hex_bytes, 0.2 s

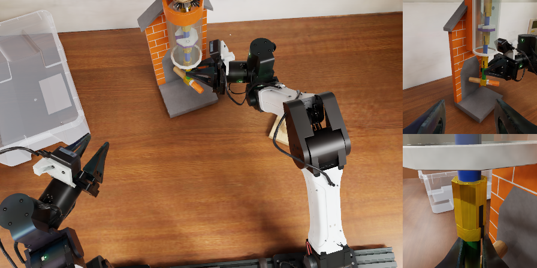R -25 746 470, -100 1 1, 1 1 100, 13. L -207 623 226, 45 3 89, 89 0 -45, 40. Camera 893, 0 93 37, 100 0 0

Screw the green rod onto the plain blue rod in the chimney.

7DD7F780A800800800FFF8008008008008008009A4
